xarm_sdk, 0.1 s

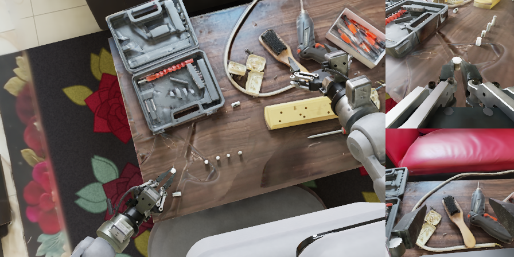R 419 -216 194, 80 11 -59, 14 -99 0, 88. L 223 153 34, 56 -70 -45, -80 -59 -7, 12. Camera 150 118 1274, 14 -3 -99, -22 -98 0
right.set_servo_cartesian([418.9, -215.8, 194.3, 179.8, -53.9, 8.3])
right.set_gripper_position(850)
left.set_servo_cartesian([223.2, 153.4, 33.9, -171.4, -63.2, -61.3])
left.set_gripper_position(112)

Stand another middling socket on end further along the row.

left.set_servo_cartesian([224.3, 154.1, 23.7, -177.7, -64.6, -52.4])
left.set_gripper_position(0)
